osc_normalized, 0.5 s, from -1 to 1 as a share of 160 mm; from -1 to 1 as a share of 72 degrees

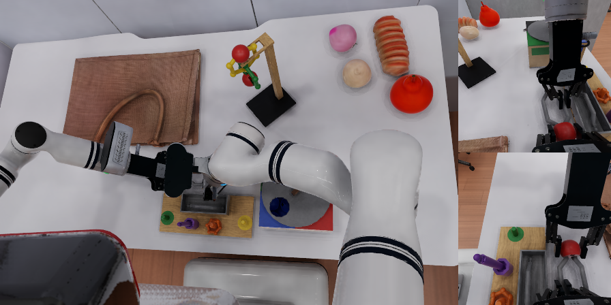R 270 37 35, -1 43 -90, 100 2 0, 7. L 287 96 47, -5 -67 -74, -100 7 0, 33. Camera 134 -204 831, 25 23 -94, 5 -97 -22

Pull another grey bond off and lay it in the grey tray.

[0.002, -0.107, 0.002, 0.000, 0.000, 0.000, 1.00, 0.000, -0.005, 0.000, 0.000, 0.000, 0.000, 1.00]
